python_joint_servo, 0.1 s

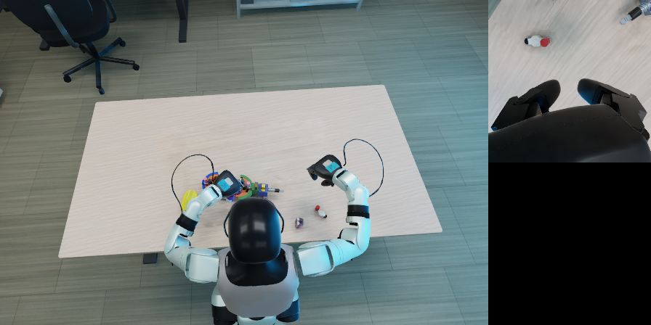R joints -29 -57 -11 13 -36 -42 34, 299 -248 173, -1 0 -100, 70 72 0, 20, tips -11 68 125, -10 95 123, -47 42 56. L joints -36 41 -19 -15 55 -22 -32, 289 85 132, 14 5 -99, 41 -91 1, 11, tips 9 71 124, 9 90 127, 46 40 54. Camera -112 27 1105, 47 -1 -88, -5 -100 -2
right.servo_j([-0.506, -0.988, -0.183, 0.231, -0.624, -0.728, 0.598])
right.gripper.move(0.020)
right.move_thumb(-0.011, 0.068, 0.125)
right.move_index(-0.010, 0.095, 0.123)
right.move_middle(-0.047, 0.042, 0.056)
left.servo_j([-0.623, 0.709, -0.325, -0.261, 0.965, -0.376, -0.560])
left.gripper.move(0.011)
left.move_thumb(0.009, 0.071, 0.124)
left.move_index(0.009, 0.090, 0.127)
left.move_middle(0.046, 0.040, 0.054)

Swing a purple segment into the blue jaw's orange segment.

right.gripper.move(0.026)
right.move_thumb(-0.010, 0.069, 0.125)
right.move_middle(-0.047, 0.042, 0.055)
left.servo_j([-0.599, 0.659, -0.301, -0.296, 1.066, -0.214, -0.631])
left.gripper.move(0.000)
